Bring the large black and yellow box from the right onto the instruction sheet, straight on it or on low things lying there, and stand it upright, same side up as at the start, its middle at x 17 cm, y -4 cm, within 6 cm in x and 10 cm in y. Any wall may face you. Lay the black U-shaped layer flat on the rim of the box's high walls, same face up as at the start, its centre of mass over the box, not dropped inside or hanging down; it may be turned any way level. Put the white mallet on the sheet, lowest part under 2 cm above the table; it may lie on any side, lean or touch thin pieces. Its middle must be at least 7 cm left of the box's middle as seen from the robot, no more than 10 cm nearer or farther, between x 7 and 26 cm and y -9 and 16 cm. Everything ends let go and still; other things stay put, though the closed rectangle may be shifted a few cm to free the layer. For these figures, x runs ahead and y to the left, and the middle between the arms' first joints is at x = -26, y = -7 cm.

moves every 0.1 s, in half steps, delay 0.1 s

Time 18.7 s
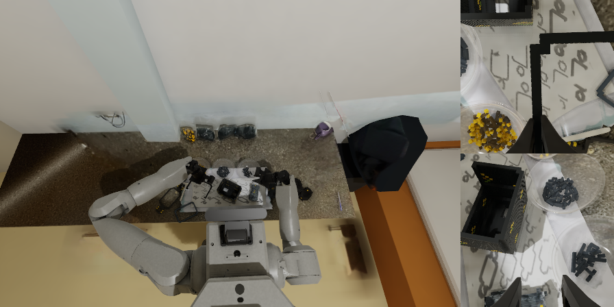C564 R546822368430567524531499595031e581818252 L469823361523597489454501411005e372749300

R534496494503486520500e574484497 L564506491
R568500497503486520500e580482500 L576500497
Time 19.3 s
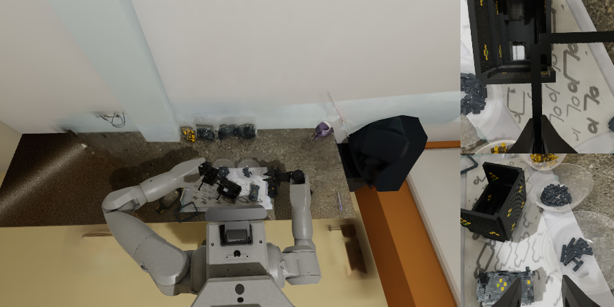C564 R554819367414549516519501598031e596814252 L484824360523597489456500410005e382754309

R558504503502494510500e574472501 L560502495
R552504504502498504500 L558506497e539528522
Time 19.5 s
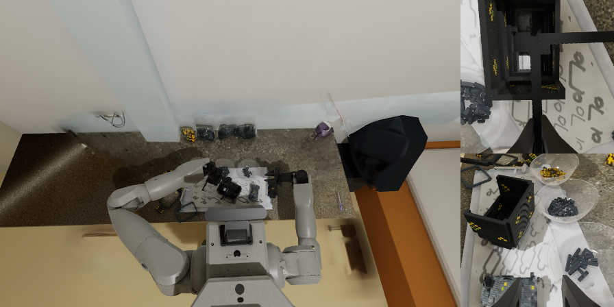C564 R562819368412545515517501599031e602812253 L492823359524597489454501411005e385756312

R536498500504494508500 L558510501e541530522
R524500495502492510500e548478502 L560514499
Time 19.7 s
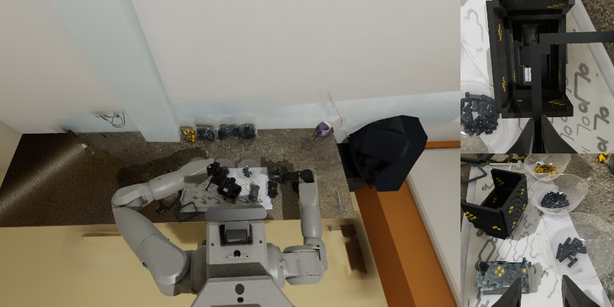C564 R565818368411543514515499599031e606810253 L495825360523597490456501410005e389759314

R520504499e558474499 L548506494
R518504499 L532512499
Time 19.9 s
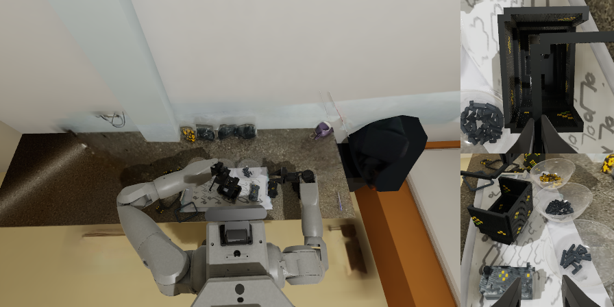C564 R565819367409539512513501599031e609809253 L502825359524597489454501411005e392761316

R514500499 L524520505
R504502498e534482496 L520524507
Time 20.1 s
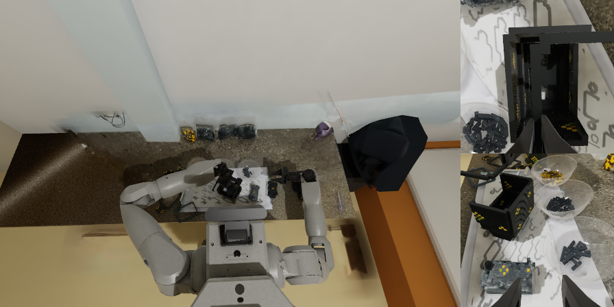C564 R567819368410541512513500599031e612807253 L503827360523597489455501411005e394762317

R502502498e538480494 L518520503
R506508492 L520514501
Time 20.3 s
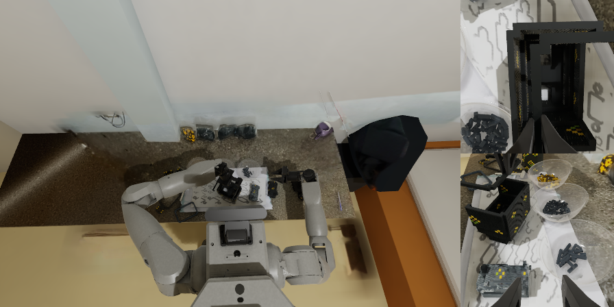C564 R565819368409540512513500599031e614806253 L505829360523597489455501411005e396763317

R508500498 L514510503
L510512504
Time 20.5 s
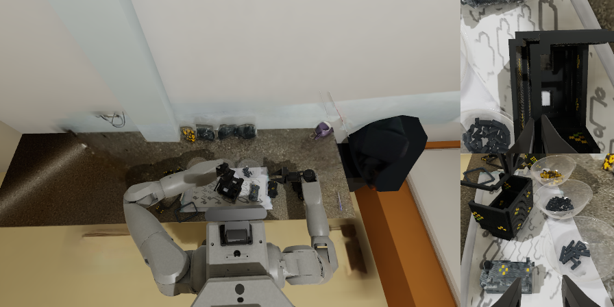C564 R567819368409541513514500599031e616806253 L506830360523597489455500411005e397763318

Re532482497 L508512504
Re534480498 L510514502
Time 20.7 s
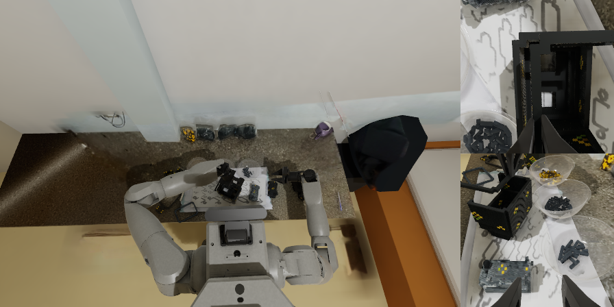C564 R566819368409540512514500599031e617805253 L506831361523597489455501411005e398764318

R506502498 L510512502
L506508500
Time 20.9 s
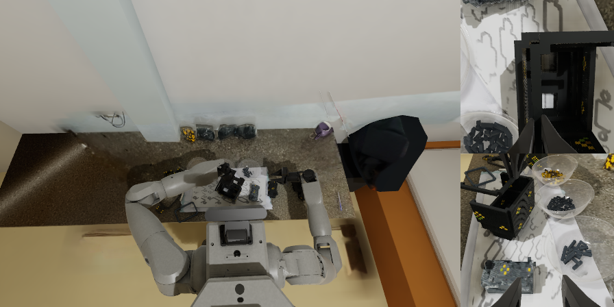C564 R567819367410541512513500599031e619803253 L507832361523597489455500411005e399764318

L504502500
hold
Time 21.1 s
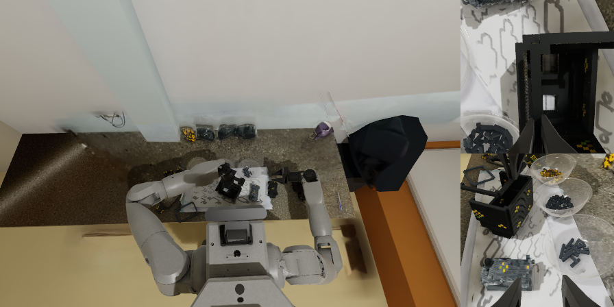C564 R568819368410541512513500599031e620803253 L507832361523597489455500411005e399765318

hold
L506508504
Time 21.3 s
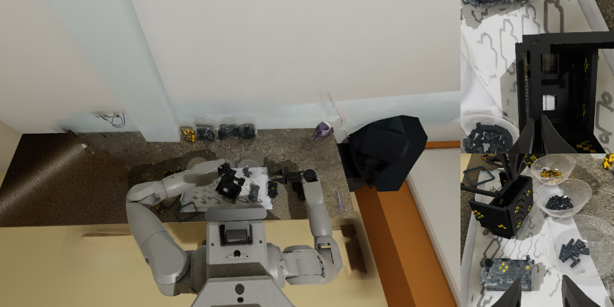C564 R567819368410541512513500599031e620803253 L507832361523597489455500411005e399765319

L508516508
L510520508
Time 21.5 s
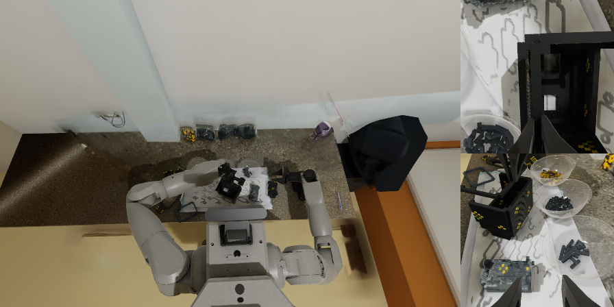C564 R567819368409540512513500599031e620803253 L508833362523597489456501410005e400765319

L508518504
L508514504
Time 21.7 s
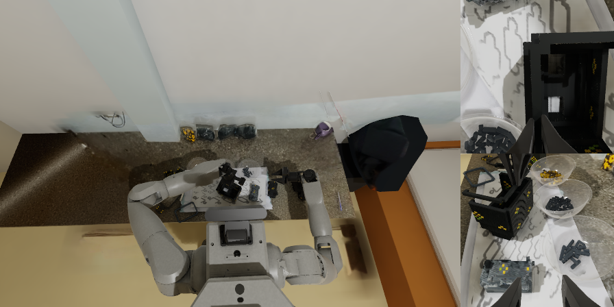C564 R567819368409541512513500599031e620803253 L508835363523597489456500410005e401766319

L506514504
L506512504500502498495
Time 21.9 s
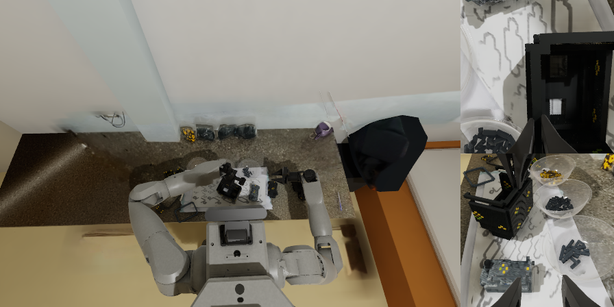C564 R567819368409541512513500599031e620803253 L509836364523597489456501410005e402767319

L504512502
L504514500
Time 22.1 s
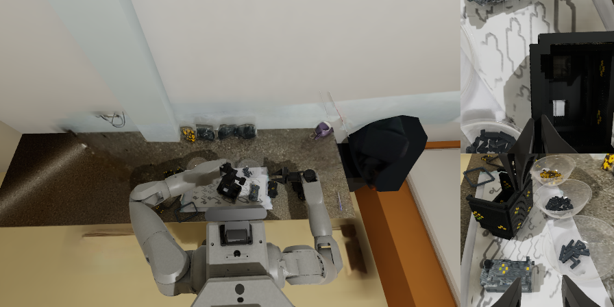C564 R567819368409541512513500599031e620803253 L509838364524597489455501411005e402767319

L504508500
L502504498
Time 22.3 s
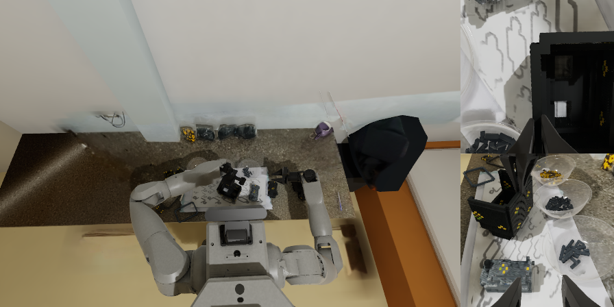C564 R567819368409541512513500599031e620803253 L509839364524597489455501411005e402767319

hold
hold
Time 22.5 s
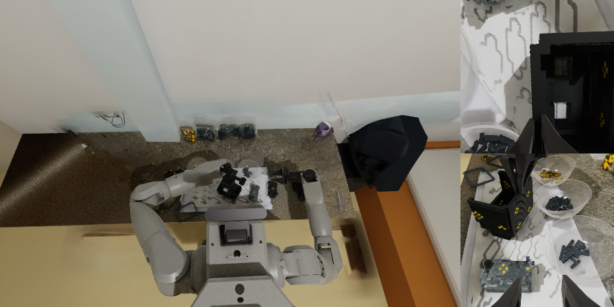C564 R567819368409541512513500599031e620803253 L509839364524597489455501411005e402767319

hold
L502500500500500500519
L500500500500500500519
L500500500500500500515
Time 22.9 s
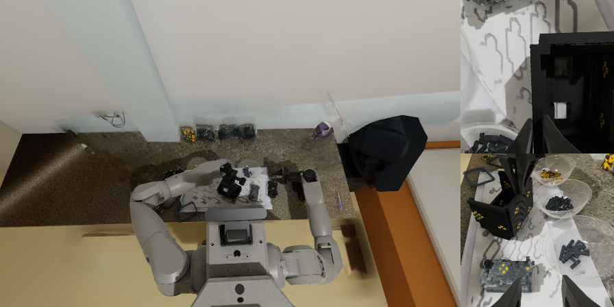C564 R567819368409541512513500599031e620803253 L509839364524597489455501411020e403767319

hold
hold
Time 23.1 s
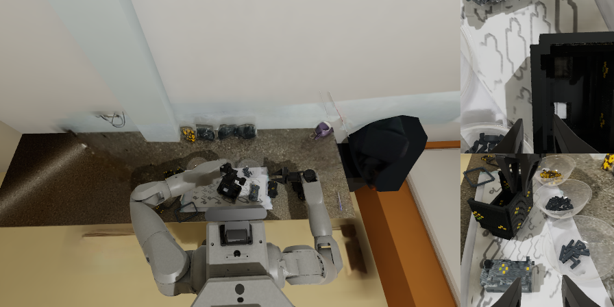C564 R567819368409541512513500599031e620803253 L509839364524597489455501411022e403767319

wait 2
L500486500
L502474500
L488462499500494500500
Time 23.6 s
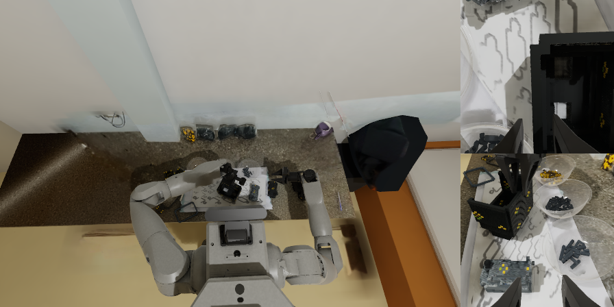C564 R567819368409541512513500599031e620803253 L510838363524596488454500411022e402767319

L478450499502488500500
L450466498502474500500
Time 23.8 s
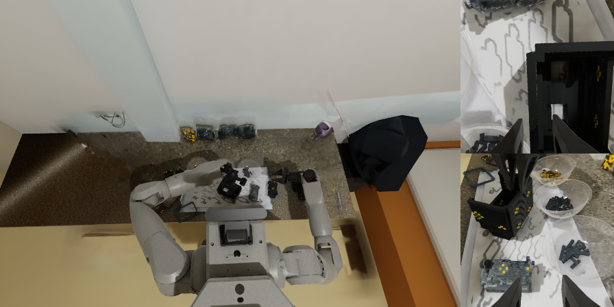C564 R567819368409541512513500599031e620803253 L510833362525596489457501410022e400766319

L428488497500462502500
L418504490498458502500
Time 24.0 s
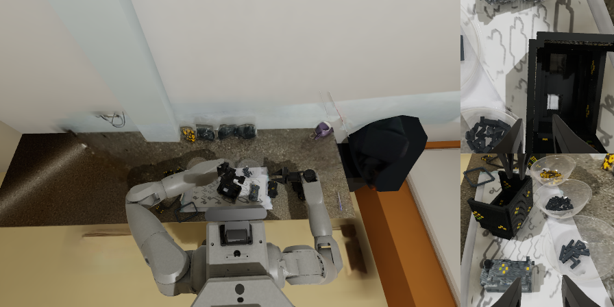C564 R567819368409541512513500599031e620803253 L504830364526596495469503405022e395765315

L419516476496460502500
L423512474496460500500
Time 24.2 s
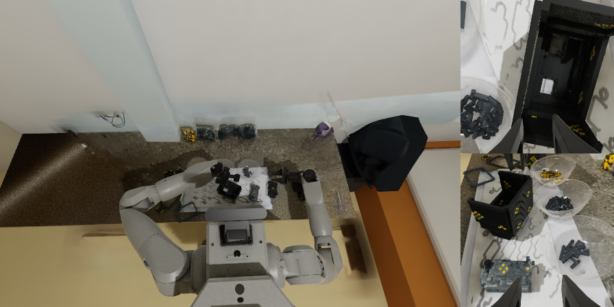C564 R567819368409541512513500599031e620803253 L496832363526597497483502401022e390766309

L423508478498460500500
L421508482498460500505
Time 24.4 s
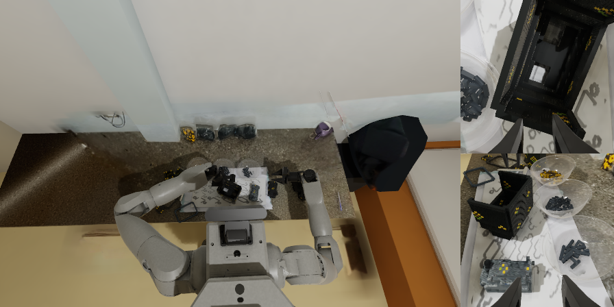C564 R567819368409541512513500599031e620803253 L490831362527596501497502400022e385767302

L421510478496460502505
L423512474496460502500
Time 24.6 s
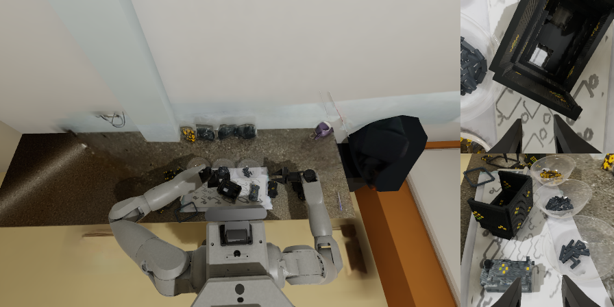C564 R567819368409541512513500599031e620803253 L483833360528596505512501401025e380766296

L419504480498460504500e434380503
L410484506504452502500e434382495
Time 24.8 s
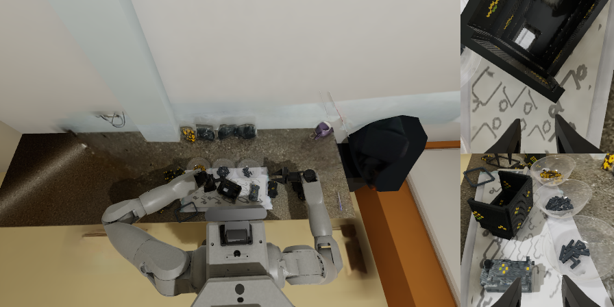C564 R567819368409541512513500599031e620803253 L478837355526596503519498402026e376761295

L396478507506442502500e433396473
L376488496502438504500e432416445
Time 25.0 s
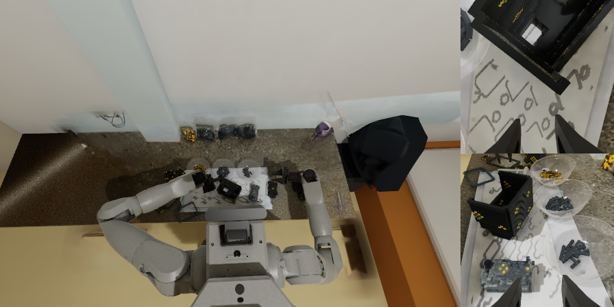C564 R567819368409541512513500599031e620803253 L475834357527596508530500405026e372754295

L370496490500438506500e437442425
L383500483498444504500e450466420
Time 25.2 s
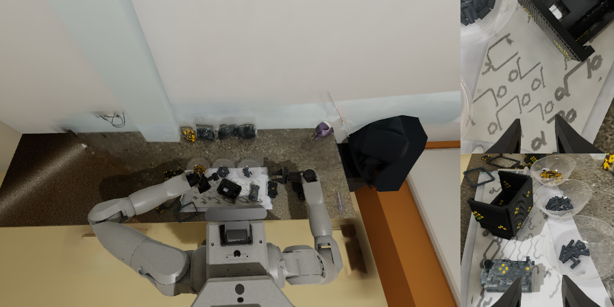C564 R567819368409541512513500599031e620803253 L463834357523596514550501413026e366749289

L407502480498454502500
L423508476498460500500
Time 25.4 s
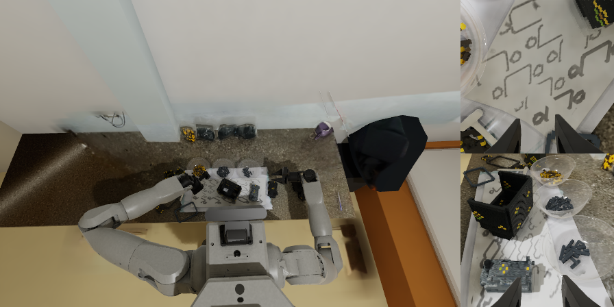C564 R567819368409541512513500599031e620803253 L453834356519596518564502423026e362746282

L427510475496460500500
L429506475498460500505
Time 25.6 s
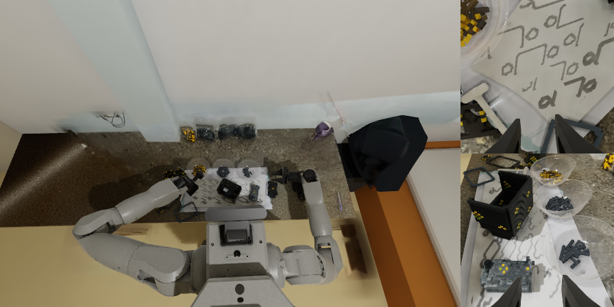C564 R567819368409541512513500599031e620803253 L447835354517597520574501433026e360745277

L427504481500460500505e476466453
L423504480498462500500e478464455
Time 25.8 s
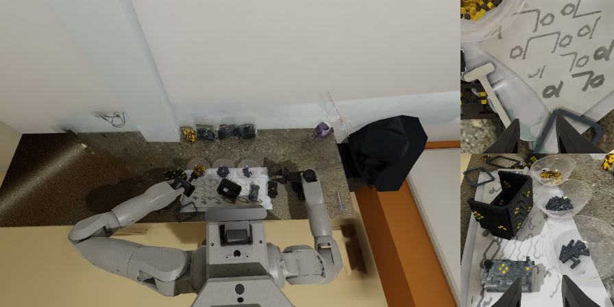C564 R567819368409541512513500599031e620803253 L440836352514596522583500444029e358743272

L424498489500462500500
L430498503504462500500
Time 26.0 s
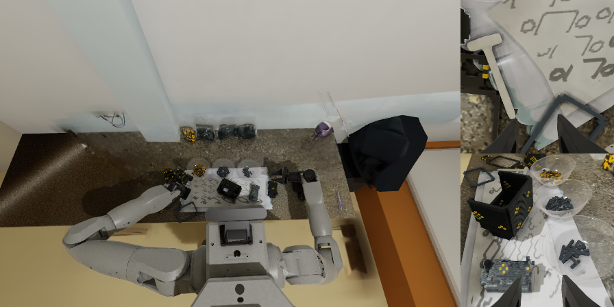C564 R567819368409541512513500599031e620803253 L433836351511596524590501456029e356740268

L436514491500466500500
L462538490496480500500
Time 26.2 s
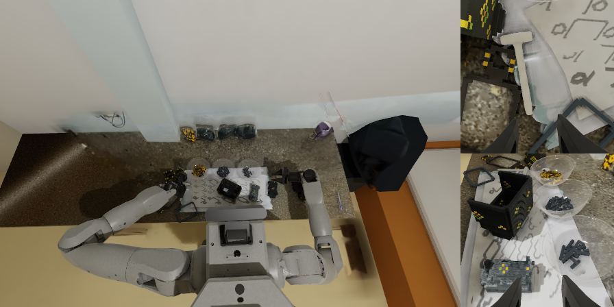C564 R567819368409541512513500599031e620803253 L427837351509596526594500467029e355739265

L480546503498490500500
L492544508
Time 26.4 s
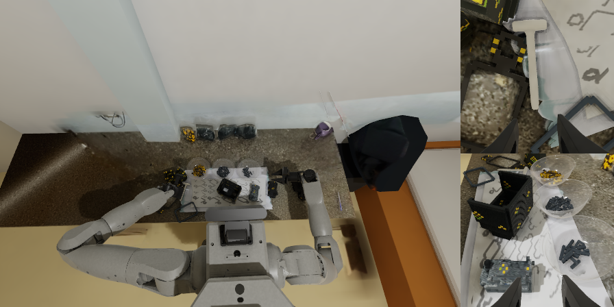C564 R567819368409541512513500599031e620803253 L423841351507597525596501472029e355740265

L506536506
L506526504500498500500
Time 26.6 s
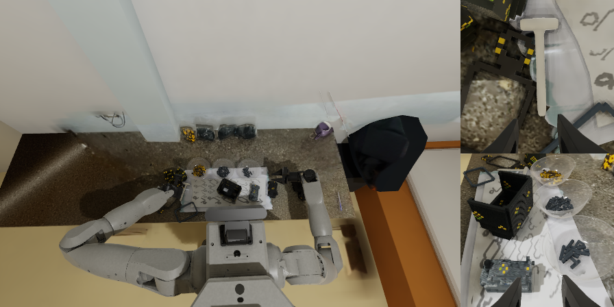C564 R567819368409541512513500599031e620803253 L424845351507597525596500472029e356741266

L504520504
L502518504
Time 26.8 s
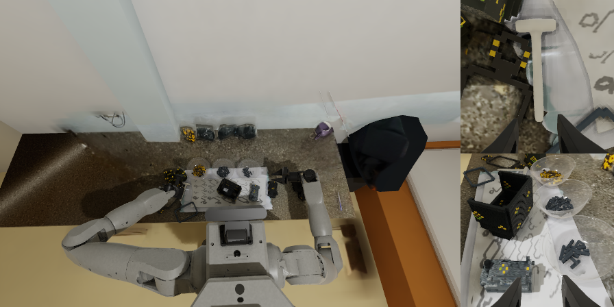C564 R567819368409541512513500599031e620803253 L424847352507596526596501473029e356743267

L504516502
L502516502
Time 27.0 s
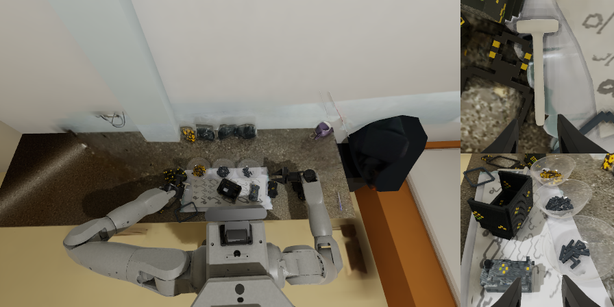C564 R567819368409541512513500599031e620803253 L424849352506596525596501473029e357744268

L504516502
L502516502
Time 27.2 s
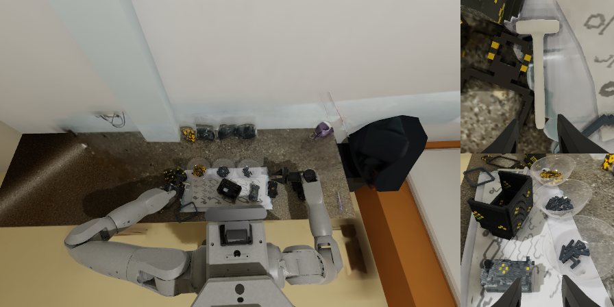C564 R567819368409541512513500599031e620803253 L424850353506596526596501473029e357744268

L504510502
L504504500
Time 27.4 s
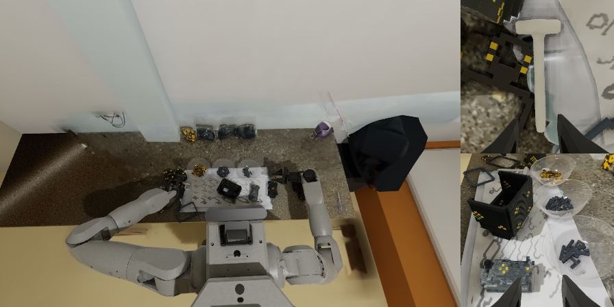C564 R567819368409541512513500599031e620803253 L424851353506597525596501473029e358745269

hold
hold
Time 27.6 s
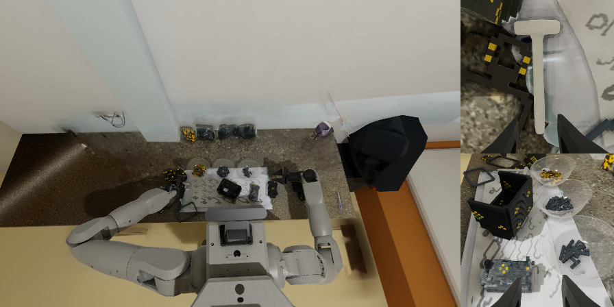C564 R567819368409541512513500599031e620803253 L424851353506597525596501473029e358745269

hold
L502512502
L504522506500502498500
L506540508
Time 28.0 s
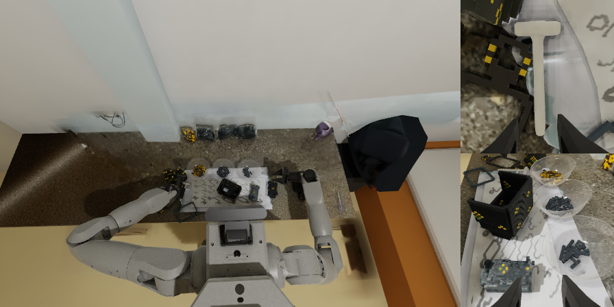C564 R567819368409541512513500599031e620803253 L424853354507596526596500473029e358746270

L508550510498504500500
L510550510
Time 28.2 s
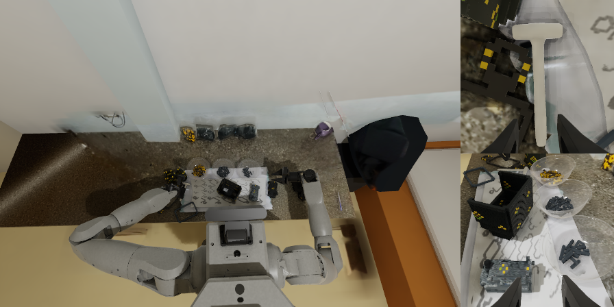C564 R567819368409541512513500599031e620803253 L424858355507596525596500472029e360748272

L512544511
L510532508
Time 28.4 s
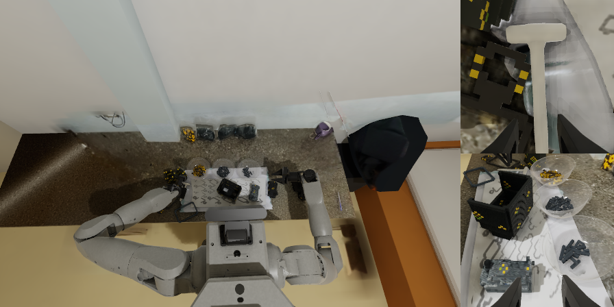C564 R567819368409541512513500599031e620803253 L425863356507597525596500471029e361751274

L504522504
L502514502
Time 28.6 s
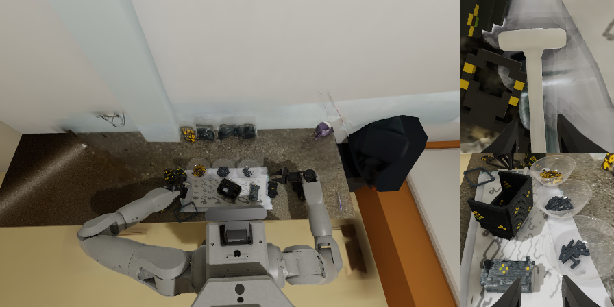C564 R567819368409541512513500599031e620803253 L426865356507597525596500471029e362752275

L500508502
L500504502500500498470
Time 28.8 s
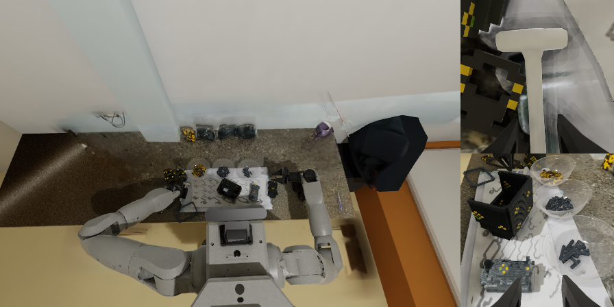C564 R567819368409541512513500599031e620803253 L426866357507597525596500471029e362753275

L500502500500500498470
L500502500500500500484
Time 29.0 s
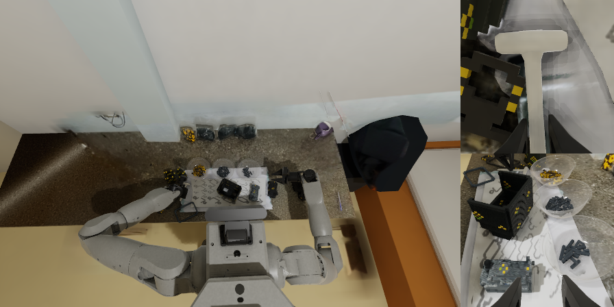C564 R567819368409541512513500599031e620803253 L426866357508597525596499471011e362753275

L500502500500500500490
L498500500500500500490
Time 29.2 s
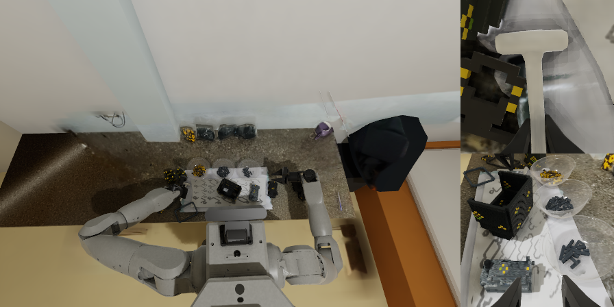C564 R567819368409541512513500599031e620803253 L426866357508596525596499471011e362753275

L498502498500500500490
L498488496
L498472496
L503452482
L503438472
